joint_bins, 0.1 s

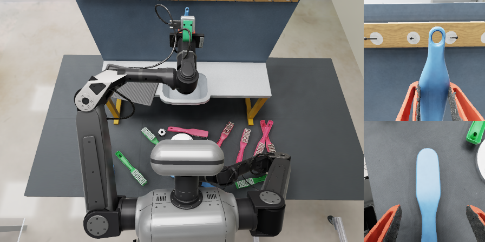R joints -6 145 -24 -68 -84 39, 179 -33 91, 19 57 -80, 95 -32 0, 64. L joints -72 175 -81 58 89 -93, 585 -8 620, 100 -3 -5, -3 -100 -1, 26. Camera -17 24 1172, 41 -2 -91, -2 -100 1

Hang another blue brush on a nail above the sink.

128 128 128 128 128 128 169 129 127 128 128 128 128 0
